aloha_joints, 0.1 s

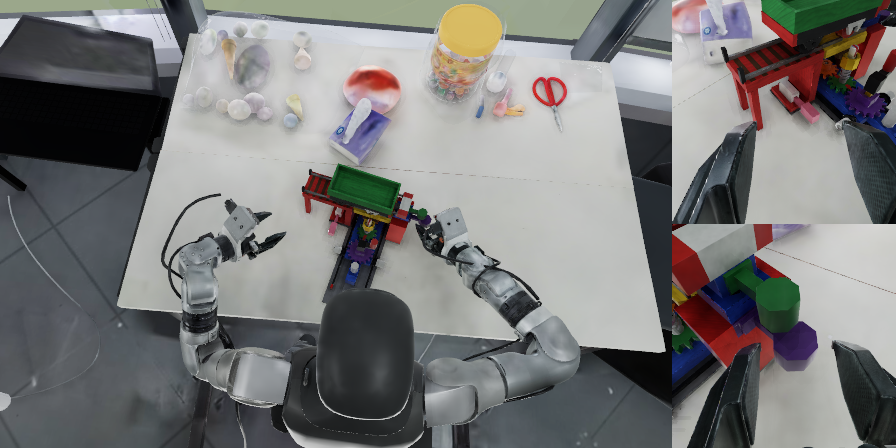R joints -54 -78 61 -14 83 12 -5, 357 -141 97, 74 45 -50, 52 -86 0, 41. L joints -17 41 30 -27 -17 56 -67, 296 177 158, 63 -68 -38, -74 -68 0, 47. Camera -41 37 993, 39 2 -92, 9 -100 2
[-0.291, 0.718, 0.515, -0.474, -0.300, 0.976, -1.169, 0.55, -0.936, -1.362, 1.058, -0.237, 1.442, 0.209, -0.087, 0.48]

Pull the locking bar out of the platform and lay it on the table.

[-0.291, 0.718, 0.515, -0.474, -0.300, 0.976, -1.169, 0.56, -0.951, -1.327, 1.064, -0.201, 1.427, 0.216, -0.077, 0.48]
